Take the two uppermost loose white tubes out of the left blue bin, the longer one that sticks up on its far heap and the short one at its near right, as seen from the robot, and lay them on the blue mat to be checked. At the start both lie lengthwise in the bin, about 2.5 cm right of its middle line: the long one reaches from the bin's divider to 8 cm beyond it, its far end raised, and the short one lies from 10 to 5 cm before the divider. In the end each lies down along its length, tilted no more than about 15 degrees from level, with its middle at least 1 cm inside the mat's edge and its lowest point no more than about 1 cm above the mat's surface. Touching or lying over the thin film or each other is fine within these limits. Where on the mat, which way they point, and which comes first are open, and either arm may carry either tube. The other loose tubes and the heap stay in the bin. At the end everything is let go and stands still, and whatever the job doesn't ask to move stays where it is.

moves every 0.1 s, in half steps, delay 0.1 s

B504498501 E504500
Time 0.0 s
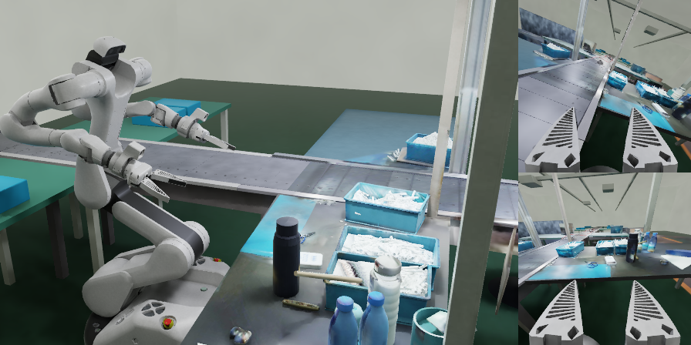C520 R433666647589537474470504405119e285623715 L472665766588536470482466408119e312624803 E500533

B509497498
B514495497
B518493497
B520492497
B521491497
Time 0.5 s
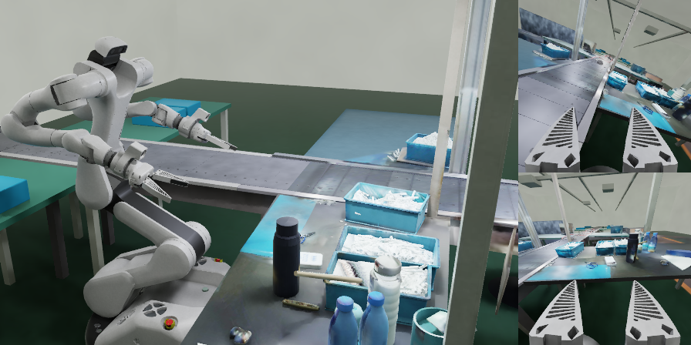C520 R435666646589537474470504405119e287623714 L474665765588536470482466408119e314624802 E500533

B521490496
B521490496
B521490496
B521490496
B521491496
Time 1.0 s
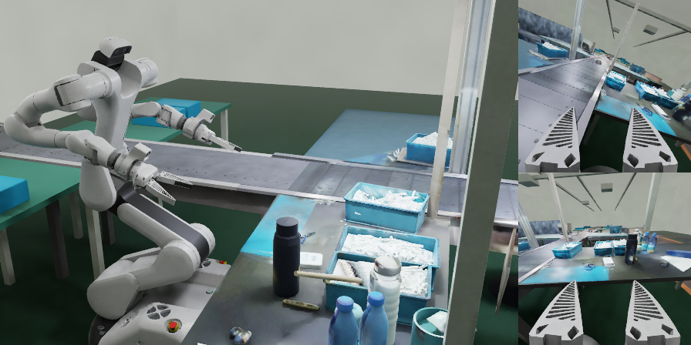C520 R439666642589537473469504405119e291623711 L479665760588536469481466408119e320624798 E500533

B521491496
B521491495
B520490495
B520490496
B521490496
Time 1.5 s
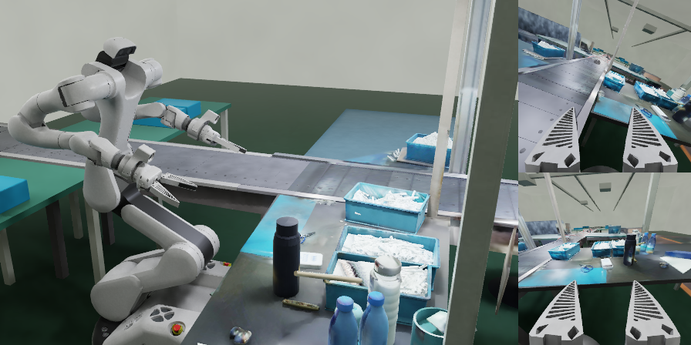C520 R443666638589537472468504405119e296623709 L485665755588536468480466408119e325624795 E500533

B521490496
B521491496
B521491496
B521491496
B521490496
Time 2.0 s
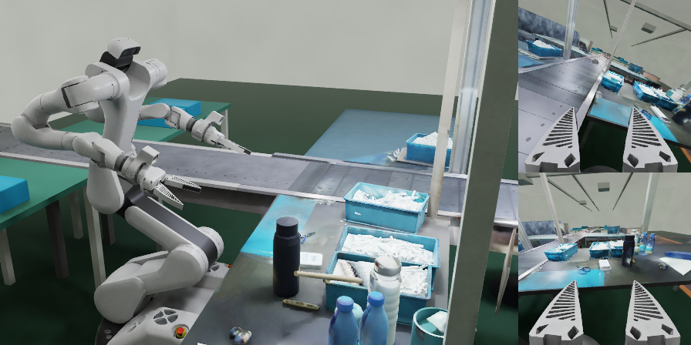C520 R447666633588537471468504405119e301623706 L490665751587536467479466408119e331624792 E500533

B521490496
B521490496
B521490495
B521491495
B521491496
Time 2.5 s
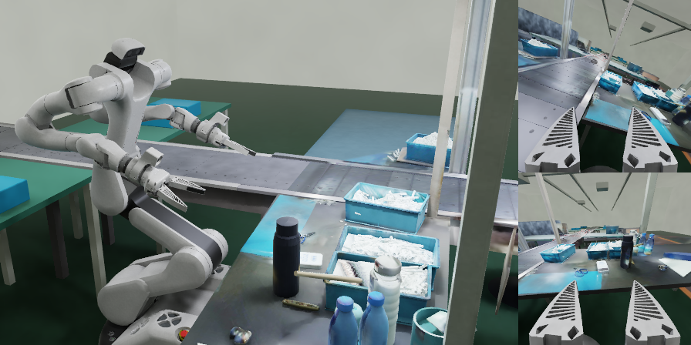C520 R451666629588537470467504406119e305623703 L495665746587536466478466408119e336624789 E500533

B521491496
B521491496
B521490496
B521490496
B521490496
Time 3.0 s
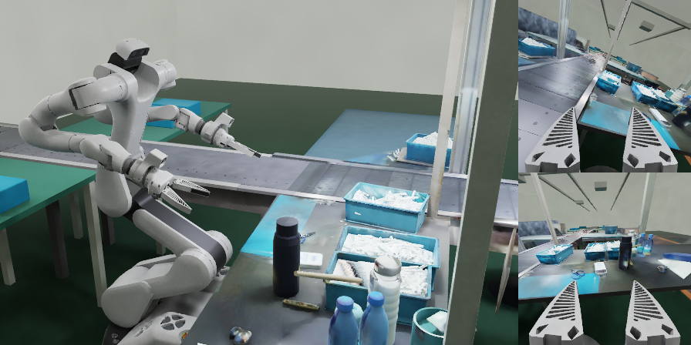C520 R454666625588537469466504406119e310623700 L500665741587536465477466409119e342624786 E500533

B521490496
B521491496
B521491495
B521491496
B521491496
